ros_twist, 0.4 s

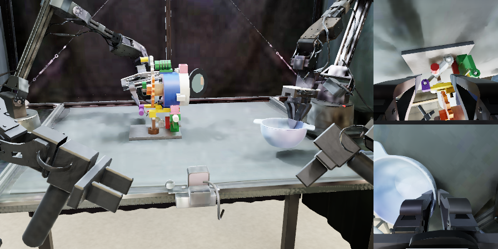R -122 -297 79, -12 14 -98, 63 -76 -19, 4. L 149 95 78, -71 -13 -70, -1 -98 18, 44. Camera -1022 106 369, 95 -11 -30, -12 -99 0

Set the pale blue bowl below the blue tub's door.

right_twist: {linear: {x: 0.088, y: 0.056, z: -0.008}, angular: {x: -0.02, y: -0.02, z: -0.40}}
right_gripper: {position: 0.000}
left_twist: {linear: {x: 0.000, y: 0.000, z: 0.000}, angular: {x: 0.00, y: 0.00, z: 0.00}}
left_gripper: {position: 0.044}
